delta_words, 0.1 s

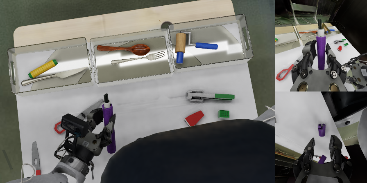R 51 1053 -63, 0 100 -1, -41 -1 -91, 49. L -85 930 80, 47 27 84, 87 -30 -39, 29. Camera 1117, 0 99 16, 100 0 0

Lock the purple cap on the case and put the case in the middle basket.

R left 1 away 2 tipaway 0 open 1 L right 0 tipaway 0 close 29
